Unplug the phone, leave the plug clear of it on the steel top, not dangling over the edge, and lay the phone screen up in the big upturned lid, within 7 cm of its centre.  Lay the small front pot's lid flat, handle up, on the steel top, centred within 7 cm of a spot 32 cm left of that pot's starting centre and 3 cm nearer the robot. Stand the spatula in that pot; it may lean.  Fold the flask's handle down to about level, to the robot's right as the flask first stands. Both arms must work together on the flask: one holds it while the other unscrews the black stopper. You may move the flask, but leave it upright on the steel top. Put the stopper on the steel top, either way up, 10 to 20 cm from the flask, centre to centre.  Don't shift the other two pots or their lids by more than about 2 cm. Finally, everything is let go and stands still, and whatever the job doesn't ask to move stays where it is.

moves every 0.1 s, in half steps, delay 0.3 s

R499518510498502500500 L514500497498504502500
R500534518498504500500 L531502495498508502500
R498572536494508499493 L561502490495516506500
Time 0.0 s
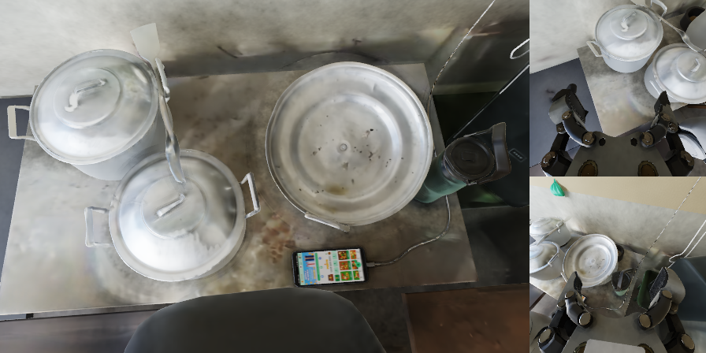C572 R601606298455528585588499547121e626655203 L381633283525556579596498471121e376648175

R497598550492512497493 L586504484491522507500
R493616548490512499492 L612504481489528511500
R496618542492510499495 L625506478489532513500e483460510
R506606525494506501500 L633508477489534513495e480452518
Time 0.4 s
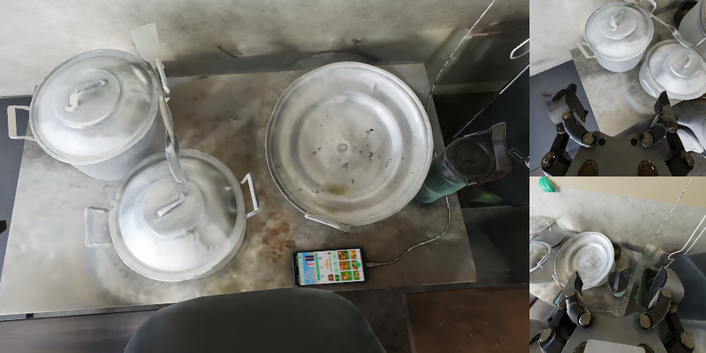C572 R601615304460530587591498542117e624658201 L390633281530559575593499464121e375647175

R513592509 L631508477487532513495
R534562499 L631506475487534513494
R551542495 L633506475489536513500
R563530492500502500493 L631506477489534513500
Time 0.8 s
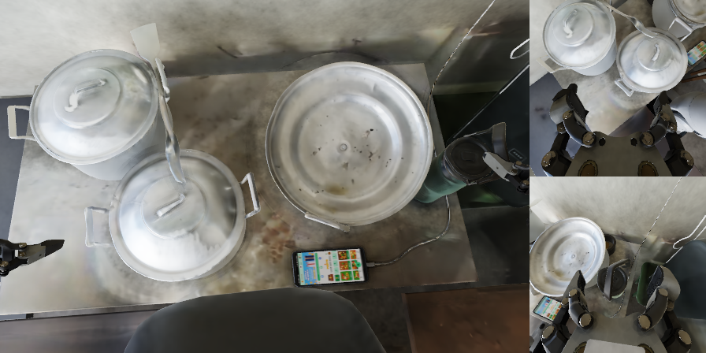C572 R602634311466534588593498536111e620664196 L412633277539566564584502446119e372641178

R567528490500502500493 L631508475489534513500
R565538490500502502489 L629510474489534513500
R559548490498502502493 L627514474488534515500
R548552479506504499488 L625522474490530515494
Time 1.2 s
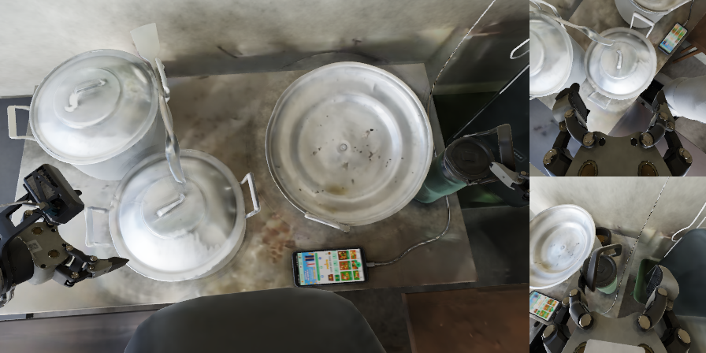C572 R612645311466534587593498537107e617668192 L443634271548575545567502425114e368622190

R537546467515506495491 L625530476492528515494
R520534442527510491481 L623536474494528516495e580372588
R508518422540514484485 L623542476494526516500e600380586
R495516411544512482477 L619544477496524516500
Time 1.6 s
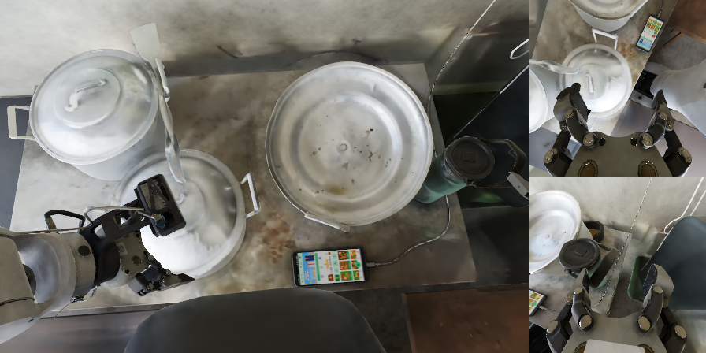C572 R623653307467532589593495536093e612673189 L470637266550582529548501412110e374597207

R487520408542506484484e390522409 L621542476497526514500
R464540414527490487482e462438350 L623542476495526514495
R439572408514474481489e500392333 L625544476495524514495e654446565
R409604401502456478488e525366350 L617552477497522514495e656460549
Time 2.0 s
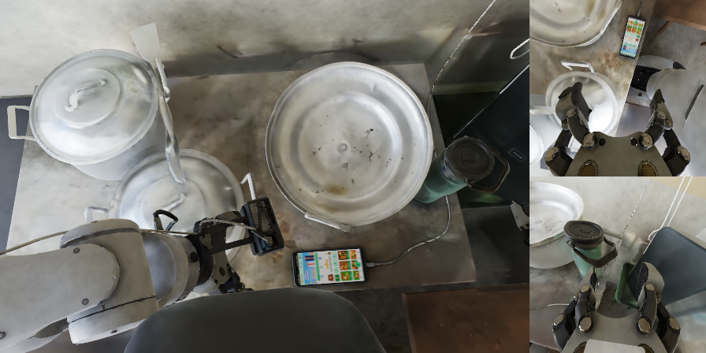C572 R623657293476510597593474526068e592685181 L496645262546587517531502405107e394576225

R390622393494444477492e532372381 L602560482498520516500
R377634385490434477489e539378411 L578578485496516516500
R369638383488430479492e550382437 L559596488496512518500
R372630391484430476490e566384462 L535618493496504518500e610528529
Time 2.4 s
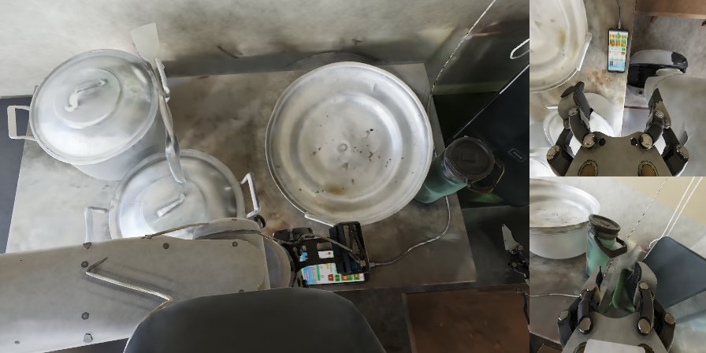C572 R617664282467502594587462531050e589675162 L520654257540591508515502401102e423567238

R381618404482434474494e574392485 L522630496496500516500e600540528
R415576449479450470494 L510620501499500514500
R431542485481460464500 L512604499499500508500
R437522504484462458495e563442534 L510572501
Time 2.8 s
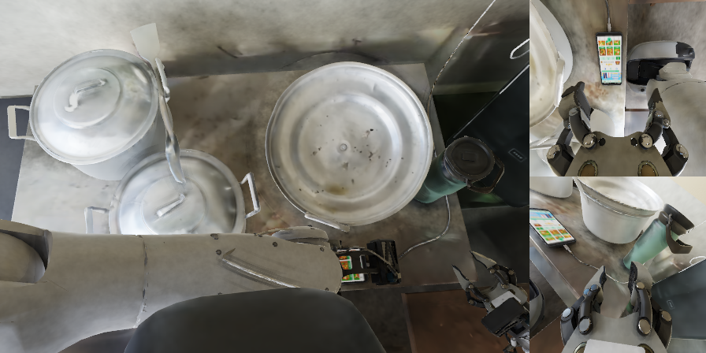C572 R596686264435515574561451563038e598657152 L531674255530595504508501400101e446571246

R441516508484462456500e568440545 L506550501e513544529
R441514506484460458500 L504524502e495534526
R443512508486464460500 L503508494
R459506510491474471500
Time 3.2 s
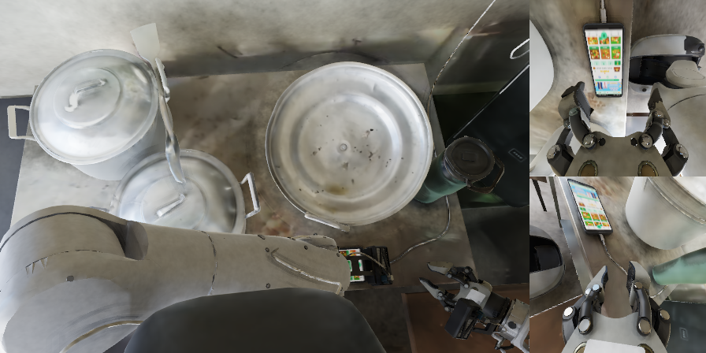C572 R584695261425539553531450581033e609646155 L533692255525597503508501400101e457579251

R469500509496480482500e534470544
R485500505499490490500e522472526 Le491512509
R494502497 Le491512509
hold
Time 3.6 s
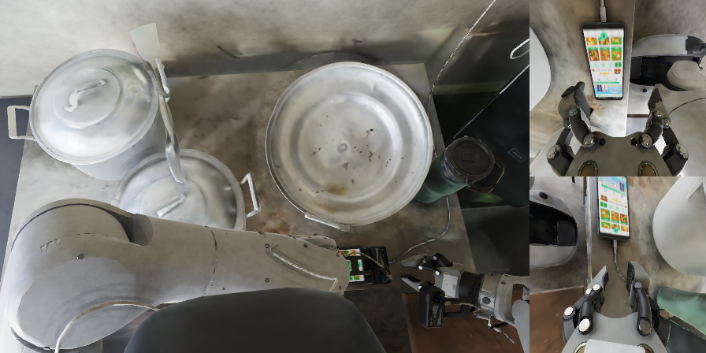C572 R573698262430565529496455589031e619640166 L534695256525597503508501400101e457583254

hold
hold
L499508506
L501518512
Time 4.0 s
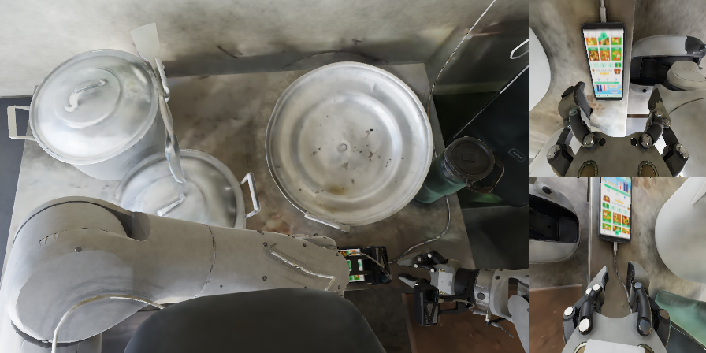C572 R572698262431567527492456590031e621637169 L534695256525597503509501400101e456584255

L498536522
L497548528498502502500e499548526
L497550526e497554528
L498548518
L497540510
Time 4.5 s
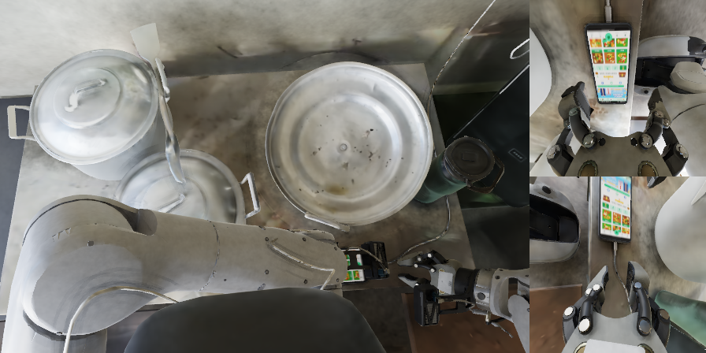C572 R572698262431567527492456589031e621637169 L534698258525597503508501400101e457586256

L498534504
L498522500e490534515
L498516498e484534517
L502508496498500498460
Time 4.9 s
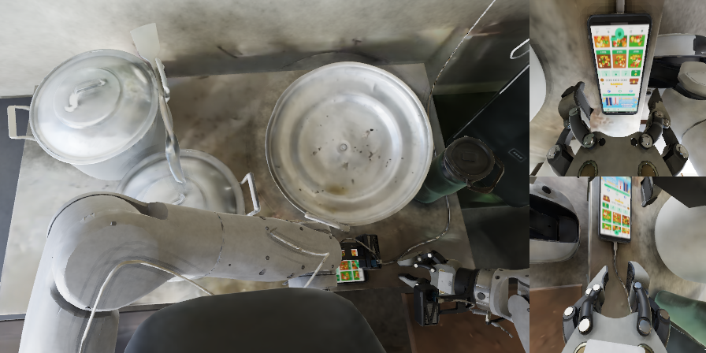C572 R572698262431567527492456589031e621637169 L534707263525597503508501400101e457595260

L500502498500500500460
L500500500500500500460
L500500500500500500460
L500500500500500500460
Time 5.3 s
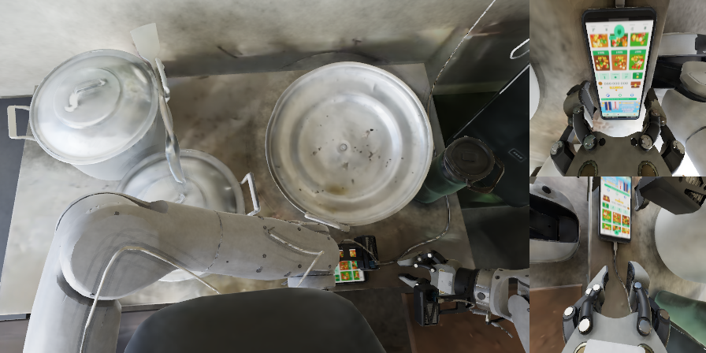C572 R572698262431567527492456589031e621637169 L534710263524597502507501400086e456600262

L500500500500500500460
L500492500
L500486500
L500480500
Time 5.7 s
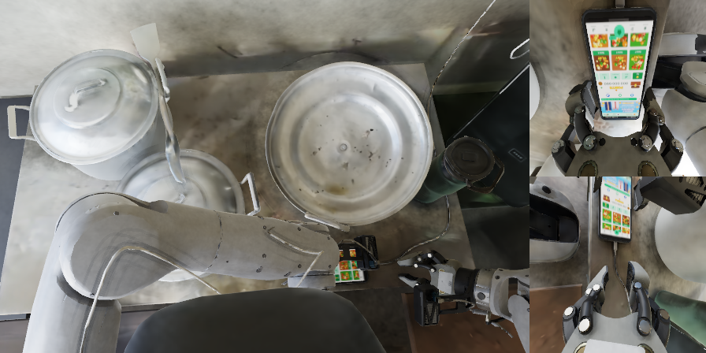C572 R572698262431567527492456589031e621637169 L534710263524597502507501400083e456600262

L500478500e483502504
L502486500e485506505
L504496498
hold
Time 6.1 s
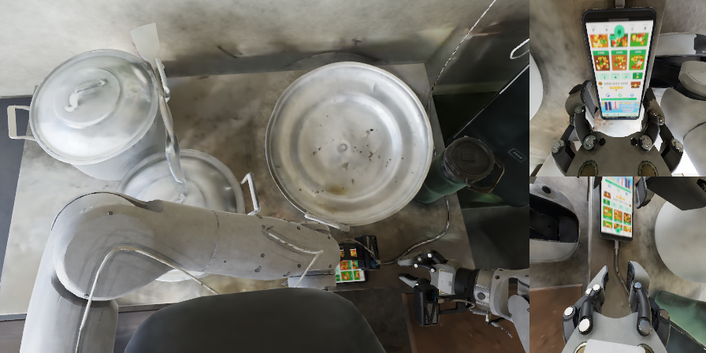C572 R572698262431567527492456589031e621637169 L533707263524597503507501400083e455599262

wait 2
R488506501
R478512502
R461518504500500502495
R451524505500500502495
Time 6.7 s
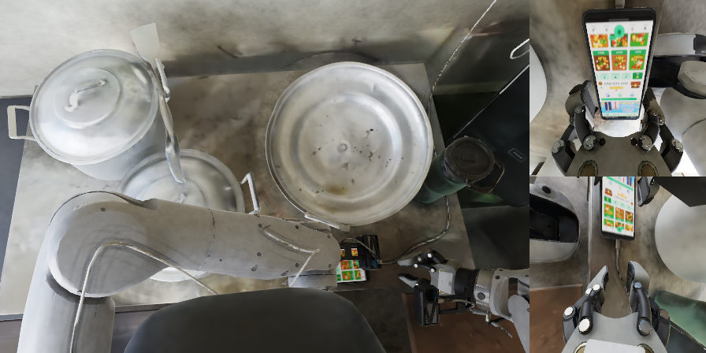C572 R572699262431567527492456589031e622637169 L534706263524597502507501400083e453599263

R453524505e514494525 L500500500500500500460
R461520506e515488528 L498500500500500500460
R476518500 L498500500500500500460
R482512498 L498500500500500500465
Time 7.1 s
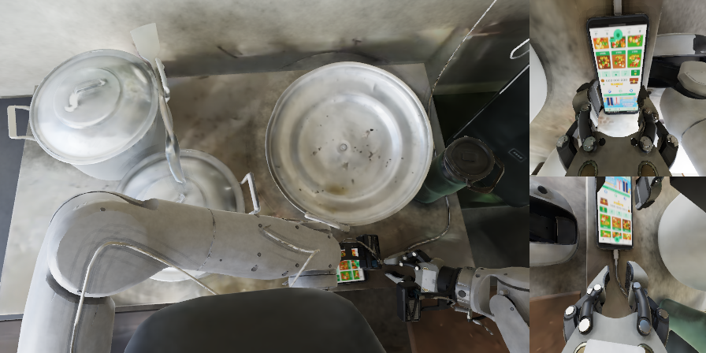C572 R565703264432567528493456589027e622639171 L534706263525597502507501400055e453600263

R490506499500500502474 L498500500500500500482
R494500499500500502474
R498498500500500502486 L500500500
L500502502
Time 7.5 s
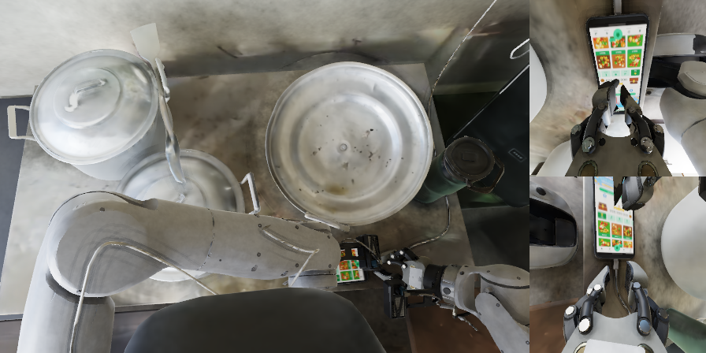C572 R561706265431567527493456590020e625638175 L534706263525597502507501400001e453599263

hold
hold
R504500500
R510500499
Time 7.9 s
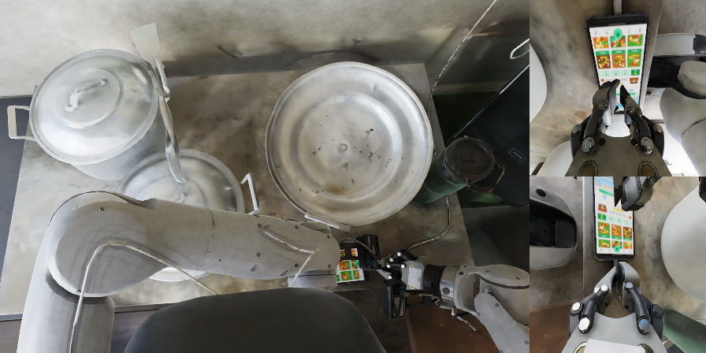C572 R561706265431567528493456590000e625638175 L534706263525597502507501400000e453599263

R524500500
R534502501
R534502503
R528502503
R516502502
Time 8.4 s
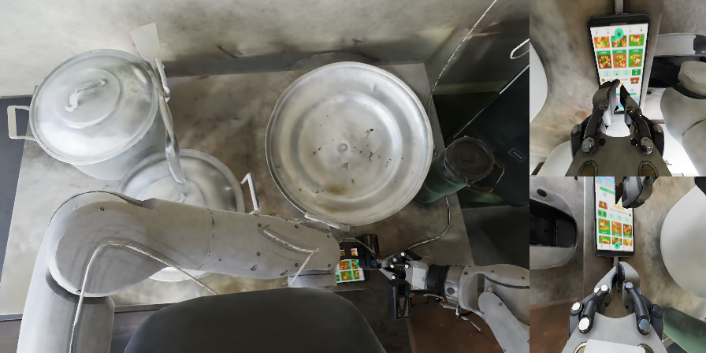C572 R563706265430566527493456589000e624638175 L534706263525597503507501400000e453599263

R508502501
hold
hold
hold
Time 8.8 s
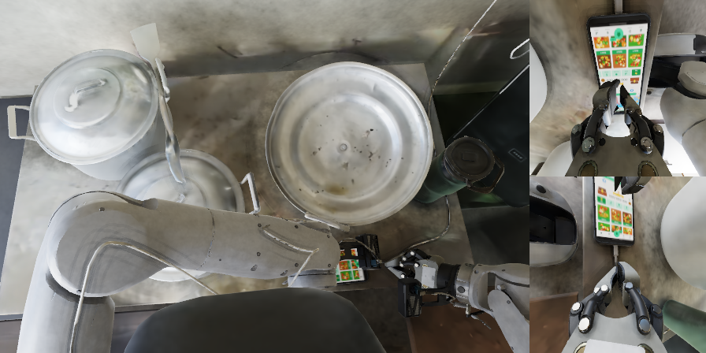C572 R568706265430566527493456590000e624637175 L534706263525597502507501400000e453600263

hold
R500490496500498498514 L500498498500498500525
R499482492500496498514 L498496498500496500525
R497478492502496500525 L498494496500494500540
R499480492500496500517 L500492496500494500529
R500488496500498500509 L500492498502496500540
R500496500 L500494502502498500540e492508503
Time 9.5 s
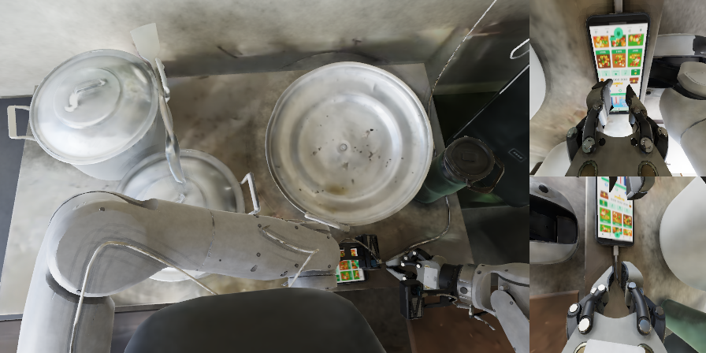C572 R568704264430567526491456589015e624637174 L534706263524597503509501400026e453600263

L500496502500500500540e491510505
L500498500498500500525
L500498500500500500512
hold
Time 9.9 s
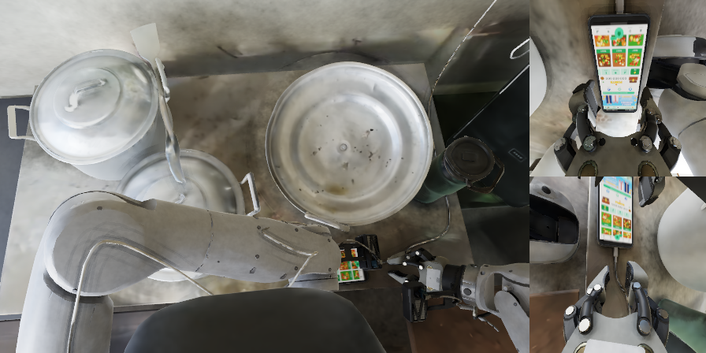C572 R568702264430567525490456589027e624636173 L533705262524597504511502401074e453600263

hold
hold
hold
L500504500
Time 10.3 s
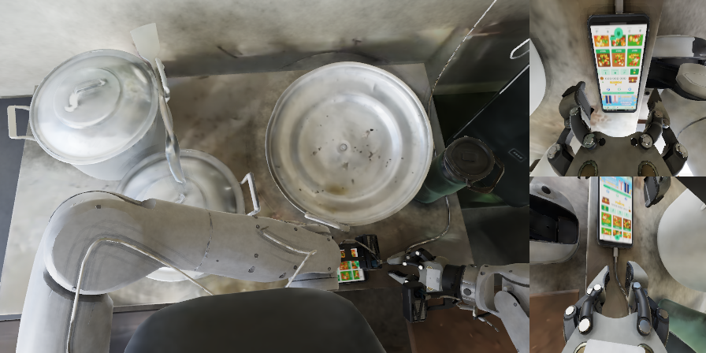C572 R568702264430567526490456589027e624636173 L534705262524597504511501401099e452601263

L500510500
L500518500
L498526500
L498522500e497524508
L500516498e495522506
L502508498498498500460
L500504500500500500460
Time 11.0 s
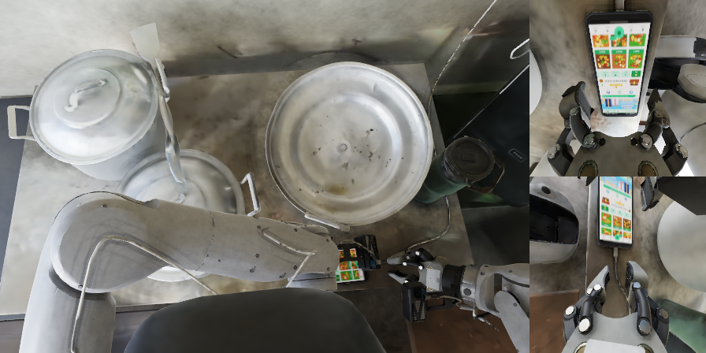C572 R568702264430567526490456589027e624636173 L534708263524597504511501401099e453602263

L500502500500500500460
L500502500500500500460
L500502500500500500460
L500502498500500500460
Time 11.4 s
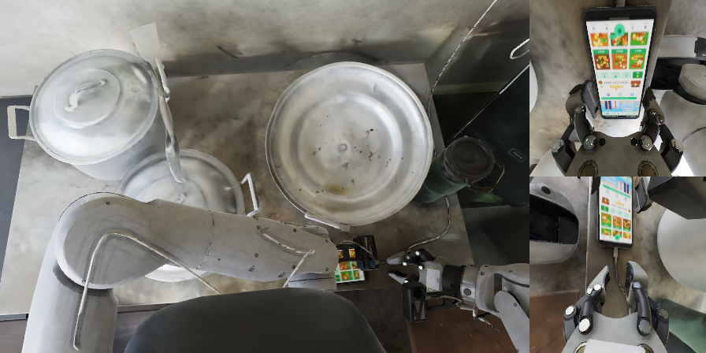C572 R568702264430567526490456589027e624636173 L533710263524597504511501401083e452605264

L500494498
L500486500
L500480500
L502476502
L502484500
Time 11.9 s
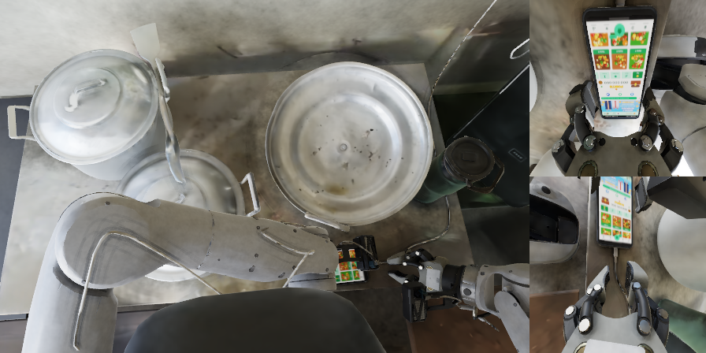C572 R568702264430567526490456589027e624636173 L533709262524597504511501401083e452604264

L504492500
L502496500
L502496500
L502496500
